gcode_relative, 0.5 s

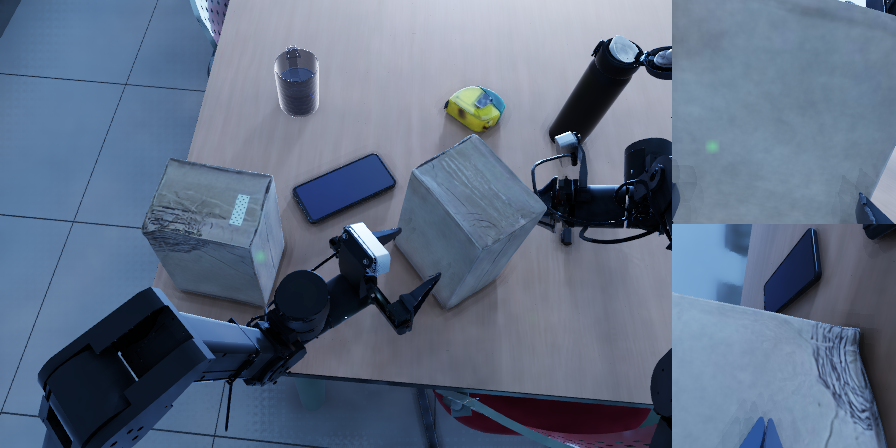R 501 -198 114, 11 92 -39, 19 -40 -90, 0. L 399 -63 112, 65 -76 1, -75 -64 18, 87. Camera 100 9 758, 46 6 -89, 15 -99 1

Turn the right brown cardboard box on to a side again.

T1 G91 G1 X-2.8 Y-0.1 Z-0.3
T2 G91 G1 X0.1 Y-1.4 Z0.9 A48.7 B-41.2 C-19.0 S86.8
